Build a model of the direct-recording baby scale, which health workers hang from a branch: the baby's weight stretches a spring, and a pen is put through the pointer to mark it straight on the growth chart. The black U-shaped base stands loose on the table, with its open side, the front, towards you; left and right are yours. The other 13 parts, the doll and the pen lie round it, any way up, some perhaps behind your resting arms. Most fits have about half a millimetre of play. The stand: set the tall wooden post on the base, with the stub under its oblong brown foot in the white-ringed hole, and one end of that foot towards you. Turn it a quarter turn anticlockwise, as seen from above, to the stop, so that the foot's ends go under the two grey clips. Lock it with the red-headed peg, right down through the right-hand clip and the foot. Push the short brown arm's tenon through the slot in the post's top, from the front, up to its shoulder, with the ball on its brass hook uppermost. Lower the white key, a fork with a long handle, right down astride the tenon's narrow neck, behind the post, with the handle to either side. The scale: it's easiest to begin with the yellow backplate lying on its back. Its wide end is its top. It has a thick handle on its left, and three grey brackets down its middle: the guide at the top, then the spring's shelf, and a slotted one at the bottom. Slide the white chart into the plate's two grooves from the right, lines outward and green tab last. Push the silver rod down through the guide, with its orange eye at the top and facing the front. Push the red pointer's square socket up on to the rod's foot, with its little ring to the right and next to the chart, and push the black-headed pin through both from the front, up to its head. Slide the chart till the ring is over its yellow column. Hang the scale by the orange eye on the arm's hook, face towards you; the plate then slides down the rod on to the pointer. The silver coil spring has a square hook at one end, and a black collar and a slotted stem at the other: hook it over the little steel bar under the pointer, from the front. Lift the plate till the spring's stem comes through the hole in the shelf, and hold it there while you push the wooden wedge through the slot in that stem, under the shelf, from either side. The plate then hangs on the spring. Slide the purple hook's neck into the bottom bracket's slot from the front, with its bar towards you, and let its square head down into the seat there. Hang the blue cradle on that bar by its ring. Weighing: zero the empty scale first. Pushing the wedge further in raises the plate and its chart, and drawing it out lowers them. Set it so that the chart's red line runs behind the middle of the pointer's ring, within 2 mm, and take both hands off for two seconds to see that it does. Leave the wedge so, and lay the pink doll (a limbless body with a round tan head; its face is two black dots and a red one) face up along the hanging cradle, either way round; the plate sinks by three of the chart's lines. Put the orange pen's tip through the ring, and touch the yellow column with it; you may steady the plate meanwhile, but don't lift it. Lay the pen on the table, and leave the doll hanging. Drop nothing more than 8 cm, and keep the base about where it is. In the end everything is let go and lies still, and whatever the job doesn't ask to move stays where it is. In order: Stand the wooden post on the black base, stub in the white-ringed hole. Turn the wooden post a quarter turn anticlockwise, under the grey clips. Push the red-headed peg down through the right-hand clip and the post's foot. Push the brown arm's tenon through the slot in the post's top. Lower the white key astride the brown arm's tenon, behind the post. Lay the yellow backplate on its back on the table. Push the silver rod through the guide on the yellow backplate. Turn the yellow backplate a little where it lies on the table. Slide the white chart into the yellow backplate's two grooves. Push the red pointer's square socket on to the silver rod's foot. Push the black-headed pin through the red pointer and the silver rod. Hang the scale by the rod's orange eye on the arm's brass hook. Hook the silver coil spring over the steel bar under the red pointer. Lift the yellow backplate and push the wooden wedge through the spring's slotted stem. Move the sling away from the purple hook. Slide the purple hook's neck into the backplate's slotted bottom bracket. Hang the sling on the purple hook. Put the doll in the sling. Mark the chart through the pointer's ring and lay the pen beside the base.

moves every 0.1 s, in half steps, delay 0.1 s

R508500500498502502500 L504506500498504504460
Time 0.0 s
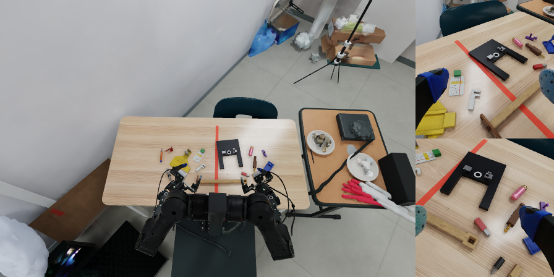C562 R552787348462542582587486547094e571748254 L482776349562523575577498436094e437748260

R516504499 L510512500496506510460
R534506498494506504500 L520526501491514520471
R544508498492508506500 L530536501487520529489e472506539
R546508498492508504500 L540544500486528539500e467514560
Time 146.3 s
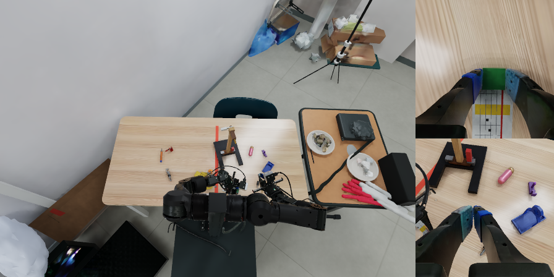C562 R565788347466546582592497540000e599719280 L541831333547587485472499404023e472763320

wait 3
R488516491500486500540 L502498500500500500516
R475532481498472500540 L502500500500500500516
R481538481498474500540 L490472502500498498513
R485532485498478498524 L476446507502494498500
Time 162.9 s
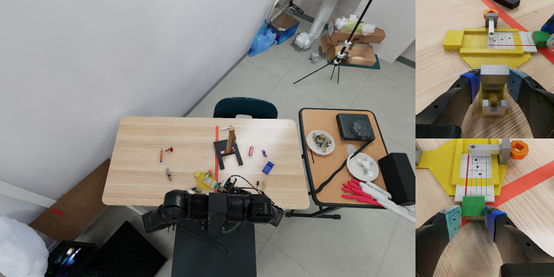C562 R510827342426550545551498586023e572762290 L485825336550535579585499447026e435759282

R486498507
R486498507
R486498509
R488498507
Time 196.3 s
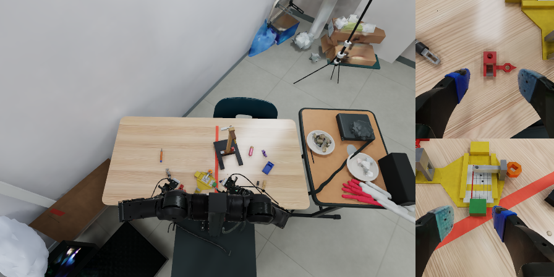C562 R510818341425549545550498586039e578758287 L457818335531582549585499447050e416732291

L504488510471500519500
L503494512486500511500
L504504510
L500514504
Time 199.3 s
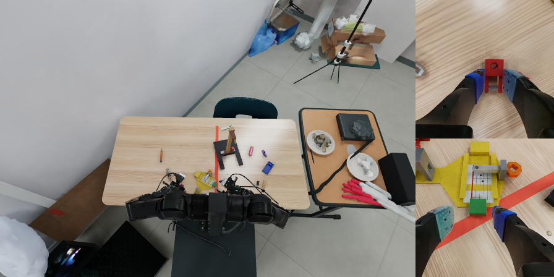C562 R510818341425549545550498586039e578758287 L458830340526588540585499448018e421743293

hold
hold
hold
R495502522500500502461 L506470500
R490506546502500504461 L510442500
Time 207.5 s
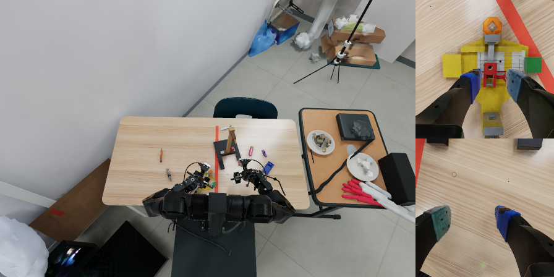C562 R548818353476594523596520520045e581755294 L493816350529587541584498446025e435758299

R601488483449550478500 L492506490
R593490484453544480500 L492506490
R585492486459540482500 L494508490
R565494487467532485500 L496504494
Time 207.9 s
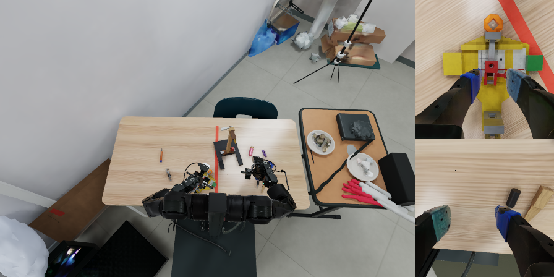C562 R564816349490600499599509490045e582753299 L492817349528587540584498446025e434758299

R551496488473526489500 L498502496
R534508490482518493500 L498502498
R522518495490512494500e503488520
R506518496496504498500e505488514
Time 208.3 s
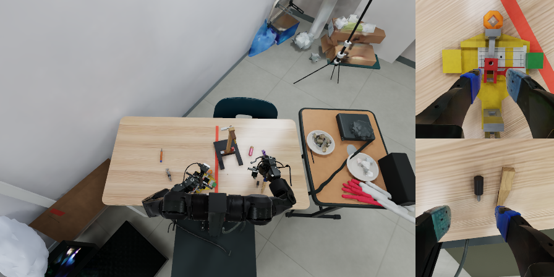C562 R571818347494599486597502477045e582752303 L492817349528588540584498446025e434758299

R508512498
R506506500
hold
hold
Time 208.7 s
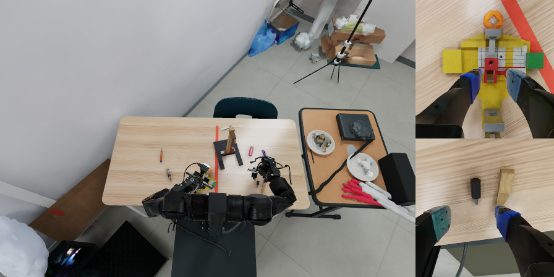C562 R572819347496599485597501477045e582751305 L492817349528588540584498446025e434758299

hold
R502512502498504500482
R500526504498504502482
R498520502498500502490
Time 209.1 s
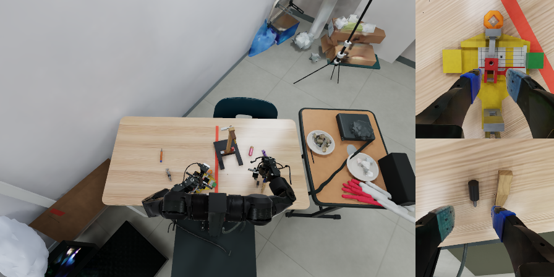C562 R572822347495599485597501475028e581751305 L492817349528588540584498446025e434758299

R498516500
R500518502
R498520500
R500512500
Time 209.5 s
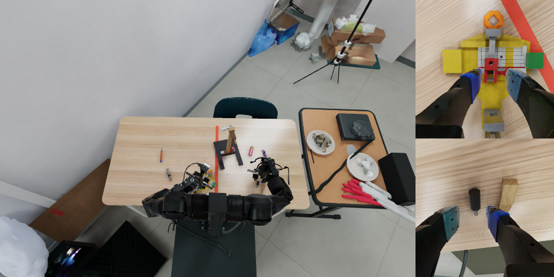C562 R572826347494599484597502475027e580753307 L492817349528588540584498446025e434758299

R500510502e502494508
R500512502e502494510
R502512500
R504514498
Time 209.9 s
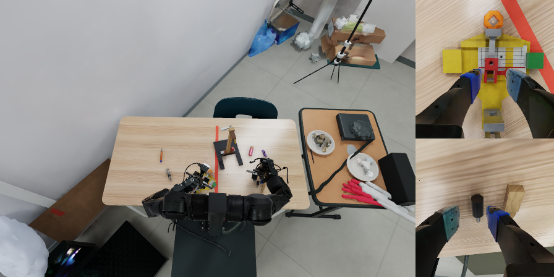C562 R572828347495599484597501476027e579753308 L492817349528588540584498446025e434758299

R500512500
R498506500500502500473
R498500500500502500473
R500500502500502500488
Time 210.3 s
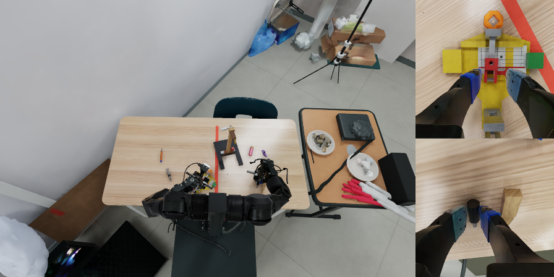C562 R572829347495599484597501475012e578753308 L492817349528588540584498446025e434758299

R500500502500502500489
R500500502500500500489
R498500502500500500489
hold
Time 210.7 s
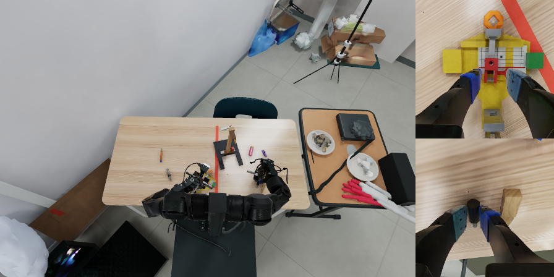C562 R572829347495599484597501475012e578753308 L492817349528588540584498446025e434758299

hold
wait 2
R500490500 L496498498504506498500
R500478500 L492498496506510494500
R494458500504498502490 L484494491511518487500
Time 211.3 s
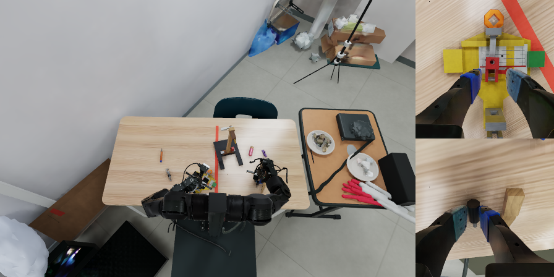C562 R571828348495599484597501475012e580752307 L491817348530587540582497443025e432756298

R490442500508496502490 L477490487517528481500
R446454504530484509490 L465490482521538475500
R408472510553472514490 L457488480525542471500
R384480501559466517490 L453494482523538477500
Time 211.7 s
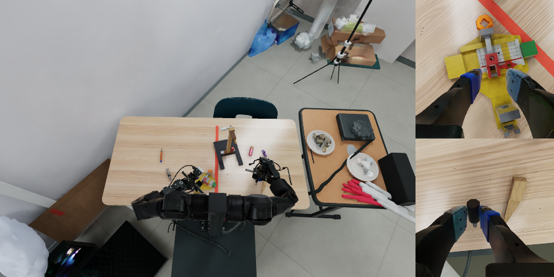C562 R563820349492600504599509486012e584750300 L486814346557571541564494423025e424748295

R382478501561466517490 L459498484519532481500
R388476505561466515490 L469498485513526483500
R386478503561466515490 L471500487511522487500
R382478501561466515490 L480500491510516490500
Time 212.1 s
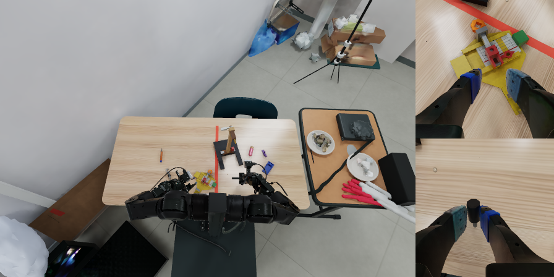C562 R538814352475583549596517520012e583754288 L480812343575556535545497410025e421743294

R380482493557466515490 L484498497508512492500
R382480497559466517490 L488498499506510494500
R386484497557466515490e453534480 L492500500504506496500
R390488495557468513490e445536488
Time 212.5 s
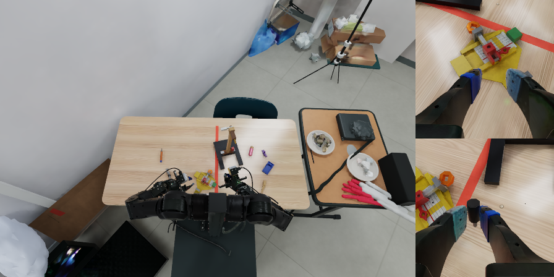C562 R517810353455556570587512547012e576759285 L477812343578552533540499408025e421743295

R390488495557468515490
R408492496546472510490
R424494501540476508490
R446502502530484507490
